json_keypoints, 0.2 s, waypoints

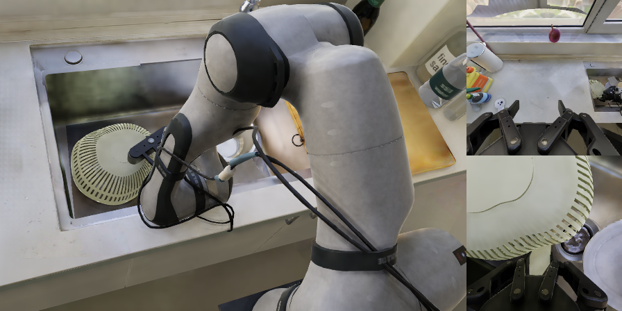R 403 -230 15, 8 9 -99, 46 -89 -4, 48. L 351 404 614, 48 -1 -88, -1 -100 1, 89. Camera 4 -8 1073, 37 -37 -85, -31 -92 26
{"right": {"points": [393.3, -241.3, 134.3, 387.5, -200.2, 16.6, 418.8, -260.6, 13.7]}, "left": {"points": [293.6, 405.5, 719.3, 350.8, 349.8, 614.4, 351.6, 459.0, 613.7]}}

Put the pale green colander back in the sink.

{"right": {"points": [393.4, -241.5, 134.3, 383.3, -192.1, 17.1, 423.0, -268.7, 13.2]}}
